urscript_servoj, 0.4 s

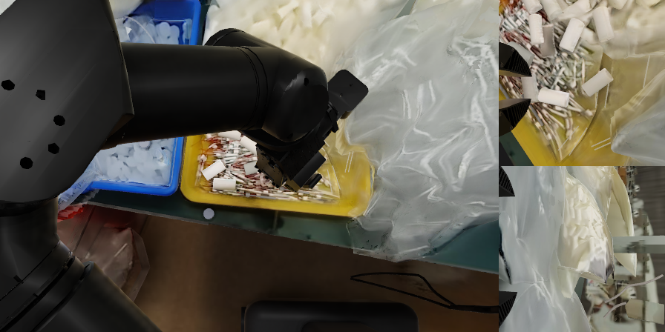R joints 9 -12 -57 -140 -3 55 77, 364 -437 246, 89 37 -27, 38 -92 -1, 94. L joints 54 142 39 -120 137 46 31, 328 183 63, 2 0 -100, -67 -74 -1, 25. Camera 175 241 780, 22 0 -97, 2 -100 1
servoj([0.1586, -0.2058, -0.9919, -2.4399, -0.0606, 0.9683, 1.3500]) # right
rq_move(0) # right
servoj([0.9436, 2.4750, 0.6752, -2.0938, 2.3847, 0.7949, 0.5355]) # left
rq_move(187) # left

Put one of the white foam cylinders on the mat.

servoj([0.9698, 2.5453, 0.7187, -2.0399, 2.3328, 0.8396, 0.4624]) # left
rq_move(182) # left
